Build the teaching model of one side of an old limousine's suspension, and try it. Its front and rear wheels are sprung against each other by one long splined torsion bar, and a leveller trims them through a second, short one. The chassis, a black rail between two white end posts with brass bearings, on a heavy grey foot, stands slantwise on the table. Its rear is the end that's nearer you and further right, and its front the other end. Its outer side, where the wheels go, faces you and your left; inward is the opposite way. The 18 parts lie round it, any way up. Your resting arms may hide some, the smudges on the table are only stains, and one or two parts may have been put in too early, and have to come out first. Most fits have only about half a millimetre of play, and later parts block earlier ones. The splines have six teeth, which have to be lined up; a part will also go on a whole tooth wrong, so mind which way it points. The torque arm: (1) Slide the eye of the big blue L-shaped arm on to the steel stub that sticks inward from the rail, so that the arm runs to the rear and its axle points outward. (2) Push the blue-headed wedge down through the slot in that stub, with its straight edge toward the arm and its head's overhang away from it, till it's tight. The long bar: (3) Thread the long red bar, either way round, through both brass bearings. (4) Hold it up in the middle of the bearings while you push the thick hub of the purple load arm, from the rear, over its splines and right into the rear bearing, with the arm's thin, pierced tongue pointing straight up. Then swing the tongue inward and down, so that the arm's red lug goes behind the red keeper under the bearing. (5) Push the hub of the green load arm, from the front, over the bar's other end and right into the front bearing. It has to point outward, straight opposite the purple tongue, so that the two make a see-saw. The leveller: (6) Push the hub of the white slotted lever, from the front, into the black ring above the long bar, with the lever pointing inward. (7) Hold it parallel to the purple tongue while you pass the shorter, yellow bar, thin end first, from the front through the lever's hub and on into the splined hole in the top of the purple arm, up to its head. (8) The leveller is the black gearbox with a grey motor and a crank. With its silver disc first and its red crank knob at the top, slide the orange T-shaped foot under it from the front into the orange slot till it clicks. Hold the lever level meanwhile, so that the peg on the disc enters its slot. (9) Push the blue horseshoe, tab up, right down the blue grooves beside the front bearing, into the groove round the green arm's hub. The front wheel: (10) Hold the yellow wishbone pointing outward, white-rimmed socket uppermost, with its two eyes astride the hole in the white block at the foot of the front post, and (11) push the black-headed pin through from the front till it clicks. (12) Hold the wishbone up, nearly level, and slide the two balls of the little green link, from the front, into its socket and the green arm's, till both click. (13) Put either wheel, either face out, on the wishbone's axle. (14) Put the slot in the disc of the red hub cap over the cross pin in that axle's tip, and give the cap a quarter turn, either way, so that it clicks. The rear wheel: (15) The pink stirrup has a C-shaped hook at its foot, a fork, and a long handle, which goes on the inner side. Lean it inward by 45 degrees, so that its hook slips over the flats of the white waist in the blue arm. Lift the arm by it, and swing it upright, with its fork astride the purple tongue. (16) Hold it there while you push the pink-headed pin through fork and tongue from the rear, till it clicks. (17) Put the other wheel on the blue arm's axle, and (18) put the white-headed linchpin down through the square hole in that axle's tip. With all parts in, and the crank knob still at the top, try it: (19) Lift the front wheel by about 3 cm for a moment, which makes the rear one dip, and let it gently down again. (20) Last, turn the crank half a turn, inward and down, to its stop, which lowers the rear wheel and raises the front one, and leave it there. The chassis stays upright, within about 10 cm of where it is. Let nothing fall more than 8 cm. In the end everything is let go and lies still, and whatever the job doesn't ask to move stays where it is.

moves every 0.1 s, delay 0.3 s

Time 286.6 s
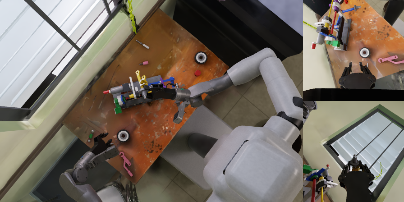C587 R492757275412453507544423546034e618759303 L450807223535582544541529413031e480722140

L488513489490502504500
L490511491492501504500
L488513489491501505500
L490512490491502504500
L492510491493502503500
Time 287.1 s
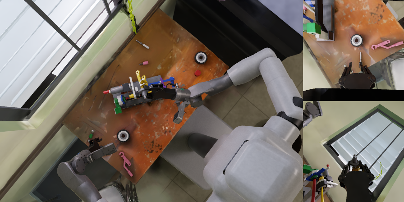C587 R492757275412453507544423546034e618759303 L442815216526594523534514407031e478721148

L493508493494501503500
Re503503497 L494507493495500503500
Re503503497 L496506495496500502500e498494509
L496506495496500502500e498493510
L494505494495501502500
